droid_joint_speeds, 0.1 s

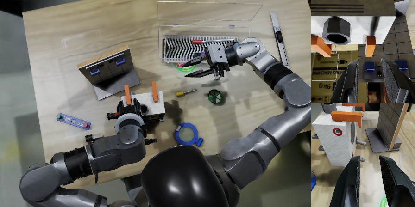R joints -39 -86 59 11 77 -26 66, 261 -162 134, 23 92 -30, 97 -24 1, 22. L joints -110 59 -83 -48 31 0 -76, 247 21 168, 64 -21 -74, 32 95 0, 26. Camera 100 19 931, 15 -8 -99, -46 -89 0

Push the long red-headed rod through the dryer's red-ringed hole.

[-0.15, -0.15, 0.02, 0.02, -0.21, 0.19, -0.06, 0.74, 0.03, 0.00, 0.27, -0.15, -0.30, 0.75, -0.21, 0.68]
